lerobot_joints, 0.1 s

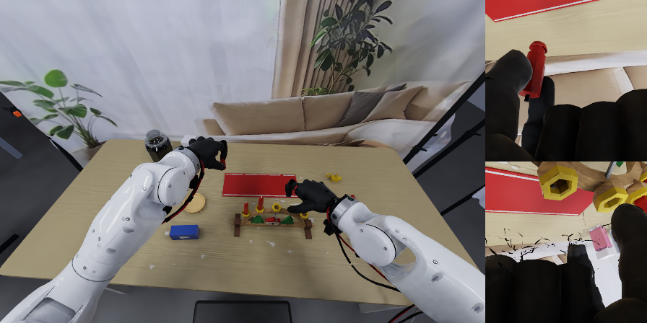R joints -108 -32 79 -123 -27 5 6, 389 -159 194, 5 80 -60, -100 4 -2, 34, tips 6 -125 205, 17 -162 196, -4 -128 129, 4 -129 100, 23 -132 101. L joints 71 -64 -61 -118 60 23 -43, 488 49 271, 8 -64 -76, 99 10 2, 12, tips -6 150 190, 1 160 180, -21 138 96, -6 135 87, 10 128 81. Camera 90 -17 708, 67 1 -74, 1 -100 -1
{"right_j1.pos": -108.0, "right_j2.pos": -31.9, "right_j3.pos": 78.8, "right_j4.pos": -123.1, "right_j5.pos": -27.3, "right_j6.pos": 4.9, "right_j7.pos": 6.0, "right_grip.pos": 35, "right_thumb_x.pos": 6.2, "right_thumb_y.pos": -125.4, "right_thumb_z.pos": 205.2, "right_index_x.pos": 16.7, "right_index_y.pos": -161.9, "right_index_z.pos": 195.8, "right_middle_x.pos": -4.1, "right_middle_y.pos": -128.1, "right_middle_z.pos": 128.6, "right_ring_x.pos": 4.4, "right_ring_y.pos": -128.7, "right_ring_z.pos": 100.2, "right_little_x.pos": 23.4, "right_little_y.pos": -131.6, "right_little_z.pos": 101.1, "left_j1.pos": 71.3, "left_j2.pos": -63.7, "left_j3.pos": -61.1, "left_j4.pos": -117.6, "left_j5.pos": 59.9, "left_j6.pos": 22.7, "left_j7.pos": -42.6, "left_grip.pos": 13, "left_thumb_x.pos": -6.1, "left_thumb_y.pos": 150.4, "left_thumb_z.pos": 189.8, "left_index_x.pos": 0.7, "left_index_y.pos": 160.4, "left_index_z.pos": 180.3, "left_middle_x.pos": -20.6, "left_middle_y.pos": 138.4, "left_middle_z.pos": 96.0, "left_ring_x.pos": -5.9, "left_ring_y.pos": 134.9, "left_ring_z.pos": 86.8, "left_little_x.pos": 10.5, "left_little_y.pos": 127.7, "left_little_z.pos": 80.7}

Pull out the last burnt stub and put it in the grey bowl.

{"right_j1.pos": -105.8, "right_j2.pos": -32.4, "right_j3.pos": 76.5, "right_j4.pos": -125.1, "right_j5.pos": -29.5, "right_j6.pos": 7.7, "right_j7.pos": 7.8, "right_grip.pos": 40, "right_thumb_x.pos": 6.2, "right_thumb_y.pos": -125.4, "right_thumb_z.pos": 205.1, "right_index_x.pos": 16.8, "right_index_y.pos": -161.7, "right_index_z.pos": 195.7, "right_middle_x.pos": -4.1, "right_middle_y.pos": -128.1, "right_middle_z.pos": 128.6, "right_ring_x.pos": 4.4, "right_ring_y.pos": -128.7, "right_ring_z.pos": 100.2, "right_little_x.pos": 23.4, "right_little_y.pos": -131.6, "right_little_z.pos": 101.1, "left_j1.pos": 72.0, "left_j2.pos": -62.7, "left_j3.pos": -63.0, "left_j4.pos": -117.1, "left_j5.pos": 59.5, "left_j6.pos": 23.4, "left_j7.pos": -42.4, "left_grip.pos": 0, "left_thumb_x.pos": -6.5, "left_thumb_y.pos": 150.3, "left_thumb_z.pos": 189.9, "left_index_x.pos": 0.7, "left_index_y.pos": 160.5, "left_index_z.pos": 180.4, "left_middle_x.pos": -20.6, "left_middle_y.pos": 138.4, "left_middle_z.pos": 96.0, "left_ring_x.pos": -5.9, "left_ring_y.pos": 134.9, "left_ring_z.pos": 86.8, "left_little_x.pos": 10.4, "left_little_y.pos": 127.8, "left_little_z.pos": 80.7}
